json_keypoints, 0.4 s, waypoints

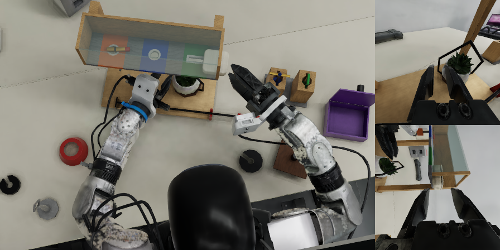R 327 -106 216, 83 56 1, 0 -2 100, 40. L 405 28 63, 75 -61 -25, -63 -78 1, 18. Camera -5 42 1085, 27 -4 -96, -16 -99 0
{"right": {"points": [227.2, -173.1, 214.5, 326.5, -105.1, 185.4, 326.6, -106.3, 245.9]}, "left": {"points": [315.1, 100.9, 93.4, 393.5, 12.9, 63.6, 417.5, 42.9, 63.2]}}

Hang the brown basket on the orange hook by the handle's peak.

{"right": {"points": [244.0, -160.4, 212.1, 343.2, -93.1, 181.1, 343.9, -93.8, 242.5]}, "left": {"points": [333.3, 89.3, 89.6, 410.3, 0.3, 59.2, 434.8, 29.8, 59.0]}}
